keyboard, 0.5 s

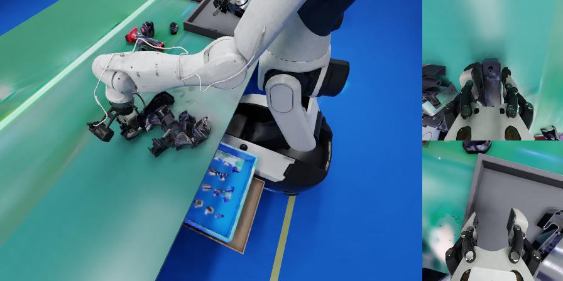R 45 543 1071, -61 79 8, 13 0 99, 67. L -290 622 358, -15 97 -21, -81 0 58, 42. Camera 643, 4 88 46, 100 -4 0

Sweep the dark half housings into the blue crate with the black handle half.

L> d53 s46 q4 x42
